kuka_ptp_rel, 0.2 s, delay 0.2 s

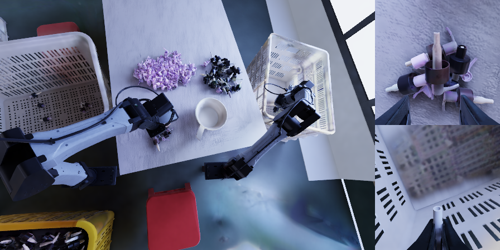R joints -47 155 128 -47 4 -14, 379 -735 354, 13 -24 -96, -56 -82 13, 8. L joints -54 97 72 -52 2 8, 202 17 512, 10 -21 -97, -89 -46 0, 46. Camera 29 -15 1157, 26 -15 -95, -4 -99 14

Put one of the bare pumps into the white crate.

R: PTP_REL {A1 0.05, A2 6.41, A3 4.16, A4 0.74, A5 0.21, A6 2.36}
R: GRIP(1.5)
L: GRIP(45.2)
